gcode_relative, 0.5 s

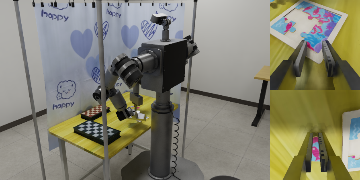R 341 -142 23, 1 2 -100, -92 39 0, 8. L 227 -34 17, 26 -75 -61, -94 -33 0, 20. Camera -761 1381 901, 55 -76 -34, -81 -59 0

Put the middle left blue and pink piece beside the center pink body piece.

T1 G91 G1 X27.1 Y-39.3 Z-5.1 A-0.8 B0.3 C-5.6 S5.1
T2 G91 G1 X0.0 Y0.0 Z0.0 A0.0 B0.0 C0.0 S20.0
